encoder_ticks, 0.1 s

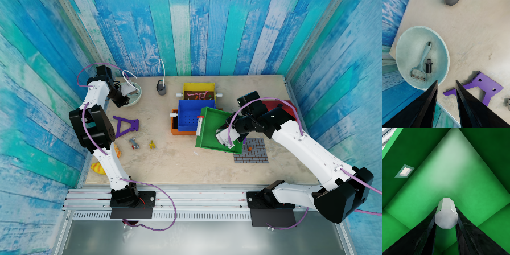R joints 31 73 66 -51 -21 -98, 242 -90 211, 24 56 -79, 64 53 56, 26. L joints 14 120 104 -53 9 65, 482 401 110, 37 -7 -93, -74 -62 -25, 32. Camera -108 22 852, 49 3 -87, 1 -100 -2
2399,2880,2804,1464,1809,935,26,2209,3417,3230,1447,2154,2789,32

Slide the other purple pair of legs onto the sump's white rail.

2399,2880,2804,1464,1809,935,0,2200,3367,3155,1471,2126,2624,32
